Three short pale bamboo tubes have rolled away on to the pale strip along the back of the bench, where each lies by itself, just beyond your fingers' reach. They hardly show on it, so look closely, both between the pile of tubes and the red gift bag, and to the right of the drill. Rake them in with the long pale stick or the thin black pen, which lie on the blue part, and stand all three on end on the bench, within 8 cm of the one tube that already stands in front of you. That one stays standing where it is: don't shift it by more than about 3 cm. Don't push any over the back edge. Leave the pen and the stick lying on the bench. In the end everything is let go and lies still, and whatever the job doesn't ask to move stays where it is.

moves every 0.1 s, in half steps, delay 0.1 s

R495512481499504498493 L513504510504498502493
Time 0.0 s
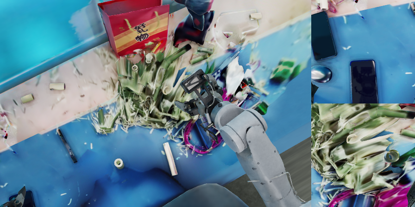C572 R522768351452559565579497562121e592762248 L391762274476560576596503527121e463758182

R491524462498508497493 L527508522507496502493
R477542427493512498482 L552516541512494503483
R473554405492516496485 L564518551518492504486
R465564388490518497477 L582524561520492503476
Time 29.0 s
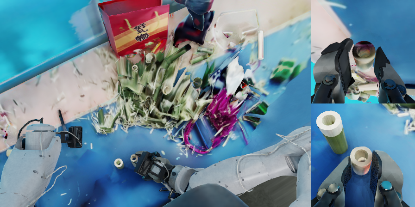C572 R479805302417540539543499590022e598741297 L406802315477594525506527404023e421697235

R500510497 L577474456531462451490
R499510498e506510488 L576474455531462451490
R499508498499500498518e506508488 L576476455532462453490
R502506499497500500518 L578480451531462451490
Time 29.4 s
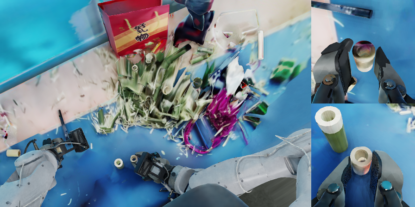C572 R479807302417540539543499590023e598742296 L421797308498590544543541420023e408695217

R502502499498500501516 L580480449531462451490
L575478450531462451490e484536399
L578480451530462450490e493540405
L577480449530462450490
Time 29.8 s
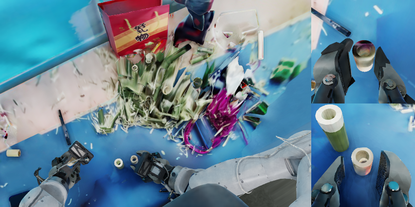C572 R479807301417540539542500591039e598742295 L435792300511575566576536446023e403700198

L576492455529462453490
L572504463529462453490
L563526477526468458490
L551544488521472461490
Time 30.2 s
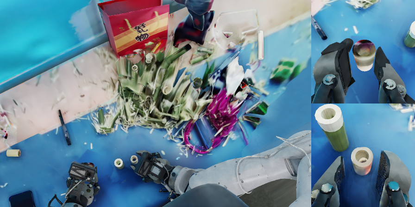C572 R479807301417540539543500590039e598742295 L449790294511553584596516477023e405709187

L536542498515480473490
L523532497509484483490e526554495
L510514500506492491490e514530492
L504506499
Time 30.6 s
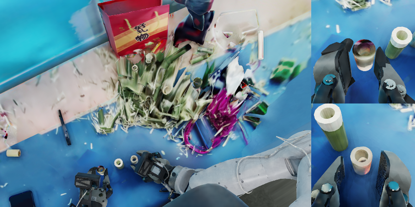C572 R479807301417540539543500590039e598742295 L455796293508542590600501491023e409720187

hold
hold
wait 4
R516480491 L501512502
R532460483 L502524503
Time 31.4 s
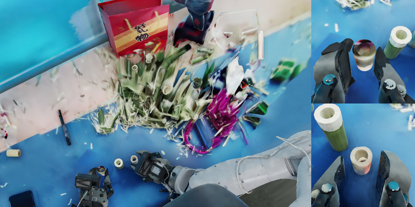C572 R479807301417540539543500590039e599742295 L455797293507542591600500492023e410722187

R548442491 L502532503
R555434506 L502534503
R563420530 L501528502
R569412541 L500520500
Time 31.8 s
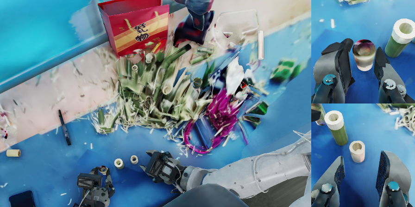C572 R488795301417540539543501590039e609734297 L456802294507541591600500492023e412725189

R558428539e572436493 L500514500
R543446533e554454489 L500512497
R523476513 L500508497500500500518
R508492504 L502504499500500500518
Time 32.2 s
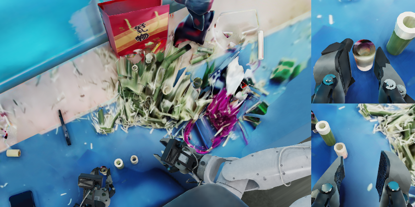C572 R498783307417540539543500590039e621724297 L456805294507541591600500492024e413726189

L500502500500500500515
hold
hold
hold
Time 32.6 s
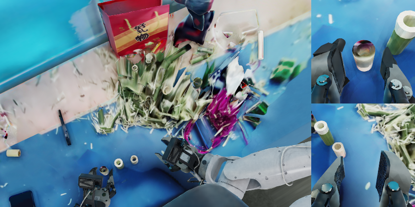C572 R499782307417540539543500590039e622723296 L456805294507541591600500492039e413726189

hold
L498484481
L498466464
L490462464495504504500
L485466477493508508500
L465476497487516520500
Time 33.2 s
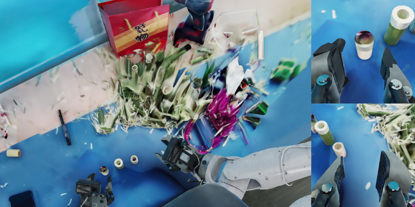C572 R499782307417540539543500590039e622723296 L455800288508544589600501491039e410721185

L452488509481522527500
L428490525474530538508
L419492529468536544508
L402488537469536549509
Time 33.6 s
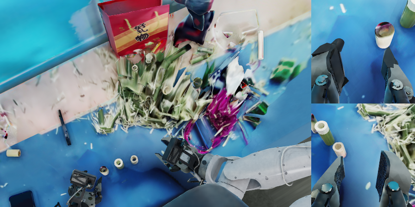C572 R499782307417540539543500590039e622723296 L446800289514562577594516470044e406711186

L403488534469536549505e491466537
L405488537468536547507e497476545
L408490538468536547505
L408488540469536549505
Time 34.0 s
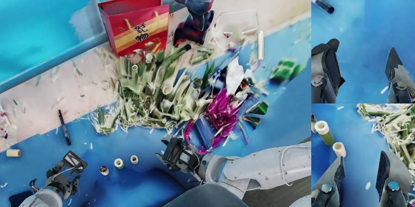C572 R499782307417540539543500590039e622723296 L428800293509583555573532440052e404704195

L407490536466536548500
L407492536466536548500
L407492536466536548500
L409494532465538547500
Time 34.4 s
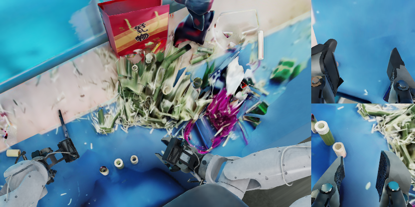C572 R499782307417540539543500590039e622723296 L410800299491594532542533415056e407700211

L407494533465538547500e542496588
L417494530470532543500
L429494526474528538500
L449496519481520527500
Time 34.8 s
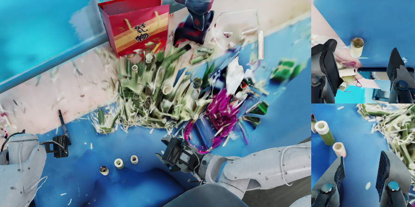C572 R499782307417540539543500590039e622723296 L393799304469594514510518402056e414699227

L463496514487514520500
L479496506493508510500e518488524
L491496502e508486514
L494494502
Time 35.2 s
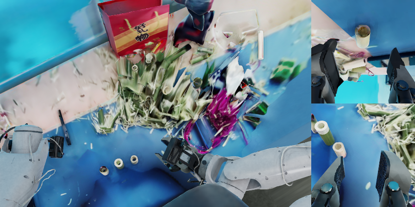C572 R499782307417540539543500590039e622723296 L388799306460591509500510401056e420699234

L497498502
hold
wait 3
L485520504503498500495
L469542506
